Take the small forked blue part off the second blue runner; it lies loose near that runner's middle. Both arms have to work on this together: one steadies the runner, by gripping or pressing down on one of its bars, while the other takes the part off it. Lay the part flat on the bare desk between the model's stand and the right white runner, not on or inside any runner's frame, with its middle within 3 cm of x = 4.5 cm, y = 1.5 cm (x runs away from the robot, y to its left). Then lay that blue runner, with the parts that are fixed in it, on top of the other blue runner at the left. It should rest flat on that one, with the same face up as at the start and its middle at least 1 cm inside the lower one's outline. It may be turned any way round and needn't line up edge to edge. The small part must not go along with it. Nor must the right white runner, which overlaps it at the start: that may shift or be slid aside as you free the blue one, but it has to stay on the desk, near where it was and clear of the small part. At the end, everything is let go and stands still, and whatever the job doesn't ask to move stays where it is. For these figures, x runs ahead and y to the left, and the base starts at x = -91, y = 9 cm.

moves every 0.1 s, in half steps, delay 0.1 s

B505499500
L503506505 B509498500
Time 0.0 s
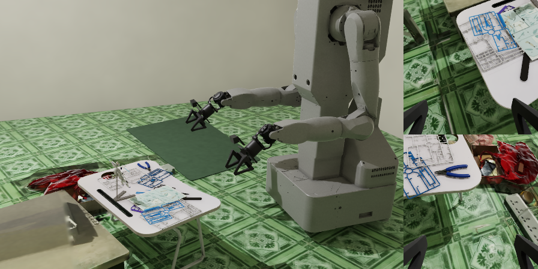C520 R482686789423561482469488594089e629655826 L528686653428562469471512595089e669656707 E500551

L503508503 B514497500
L501506503 B518496500
B519495500
B519494500
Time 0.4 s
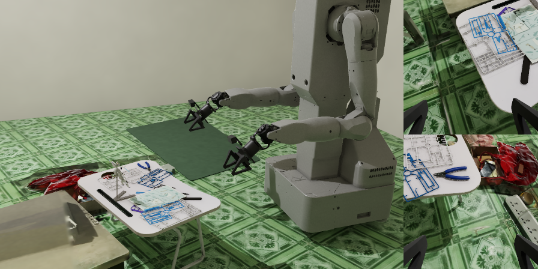C520 R479686788423561482469488594089e626655825 L525686653428562469471512595089e667656706 E500551

B519494500
B519494500
B519495500
B519495500
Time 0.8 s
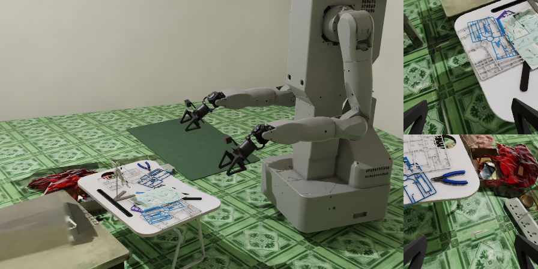C520 R474686788423561482469488594089e621655825 L520686652428562469471512595089e662656706 E500551

B519495500
B519495500
B519494500
B519494500
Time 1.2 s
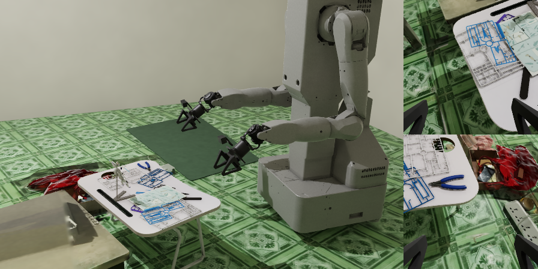C520 R469686788423561482469488594089e616655825 L515686652428562469471512595089e657656706 E500551

B519494500
B519494500
B519495500
B519495500
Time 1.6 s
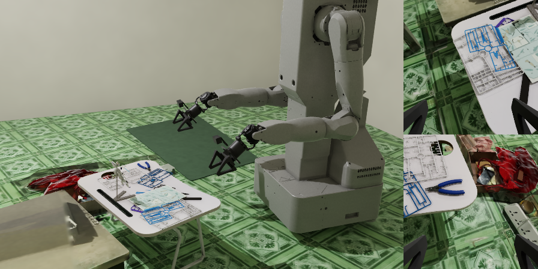C520 R464686787423561482469488594089e611655824 L510686652428562469471512595089e652656706 E500551

B519495500
B519495500
B519494500
B519494500
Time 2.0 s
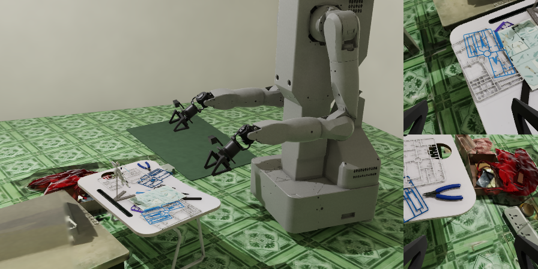C520 R459686787423561482469488594089e607655824 L506686651428562469471512595089e647656705 E500551

B519494500
B519495500
B519495500
B519495500
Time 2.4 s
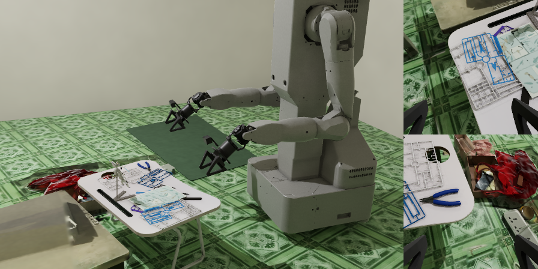C520 R454686787423561482469488594089e602655824 L501686651428562469471512595089e642656705 E500551

B519495500
B519494500
B519494500
B519494500
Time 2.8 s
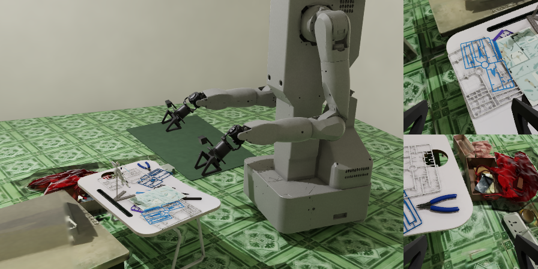C520 R450686786423561482469488594089e597655823 L496686650428562469471512595089e637656704 E500551

B519494500
B519495500
B519495500
B519495500
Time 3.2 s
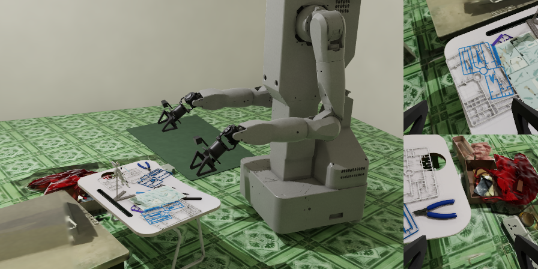C520 R445686786423561482469488594089e592655823 L491686650428562469471512595089e632656704 E500551

B519495500
B519494500
B519494500
B519494500
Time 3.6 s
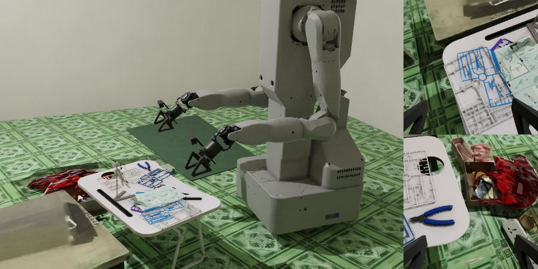C520 R440686786423561482469488594089e587655823 L486686650428562469471512595089e627656704 E500551

B519495500
B519495500
B519495500
B519495500
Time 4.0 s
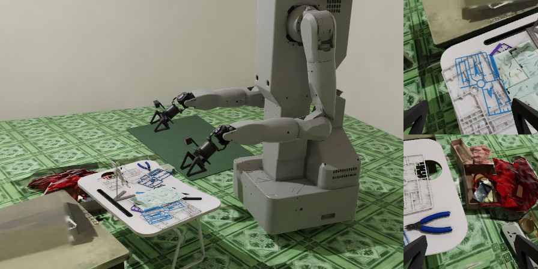C520 R435686785423561482469488594089e582655822 L481686649428562469471512595089e622656703 E500551

B519494500
B519494500
B519494500
B519494500
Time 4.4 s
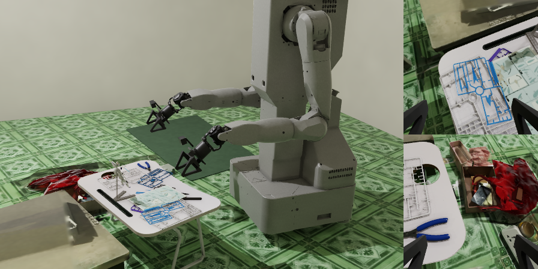C520 R430686785423561482469488594089e577655822 L476686649428562469471512595089e617656703 E500551

B520495500
B520495500
B519495500
B519495500
